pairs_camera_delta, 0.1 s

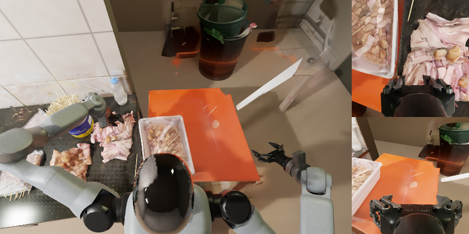R 424 147 1033, -35 -32 88, 91 -34 24, 102. L -326 43 1204, 17 33 93, -93 35 4, 41. Camera 1201, 0 -51 -86

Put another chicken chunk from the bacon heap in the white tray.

L: position x=-31 y=-1 z=-14 rotation rx=+2.6 ry=+2.0 rz=-1.8 grip=+1
